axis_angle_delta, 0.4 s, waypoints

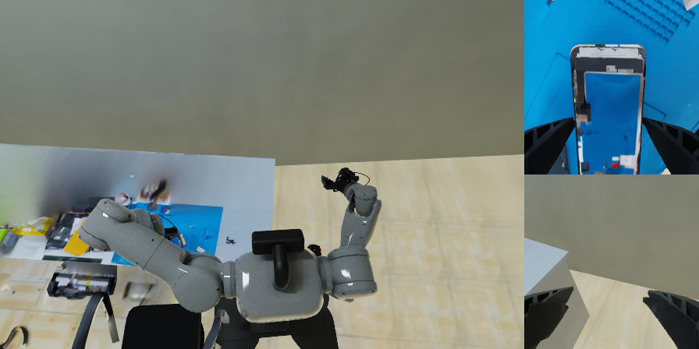R 463 -299 182, 78 23 -58, 26 -96 -3, 79. L 235 453 20, 0 0 -100, -92 -40 0, 70. Camera -128 49 1276, 49 -3 -87, -6 -100 0

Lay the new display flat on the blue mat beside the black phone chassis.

left position: 0.0 0.0 0.0; rotation: -0.01 -0.03 -1.00 0.5; gripper: 7.9
